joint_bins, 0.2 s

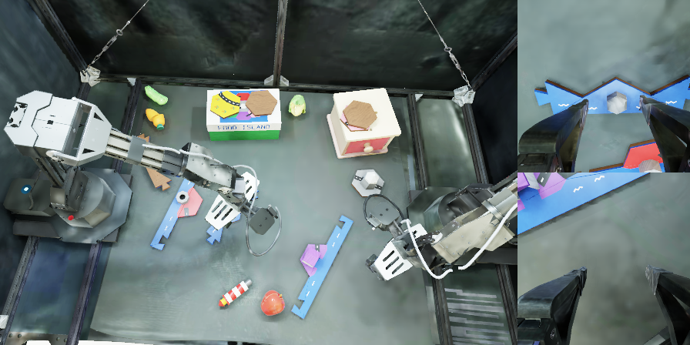R joints 38 -20 57 -19 47 102, -100 -269 60, 11 24 -96, 64 -76 -12, 60. L joints 0 14 21 -1 52 35, 2 89 32, 0 -3 -100, -81 58 -2, 52. Camera -271 19 890, 41 1 -91, 5 -100 1

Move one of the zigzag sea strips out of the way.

128 128 128 128 128 128 255 128 129 127 128 129 129 217
